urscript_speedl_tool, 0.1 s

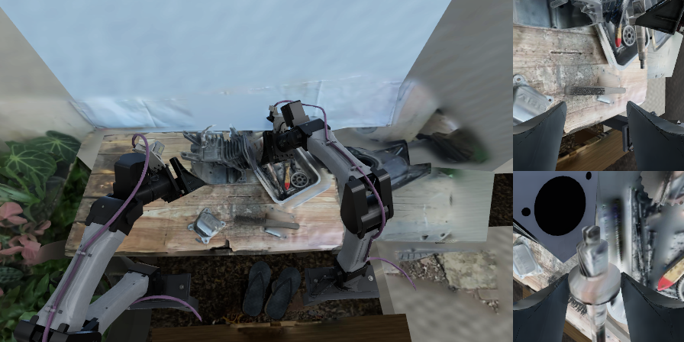R 42 780 499, -55 79 26, 81 44 39, 48. L -180 687 355, 51 54 66, 74 -67 -2, 59. Camera 925, 0 86 51, 100 0 0

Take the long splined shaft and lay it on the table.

speedl(in_tool([-0.024, -0.127, -0.064, 0.31, 0.13, 0.12]), a=5) # right
rq_move(159) # right
speedl(in_tool([-0.066, 0.037, 0.031, -0.30, 0.06, -0.19]), a=5) # left
rq_move(85) # left
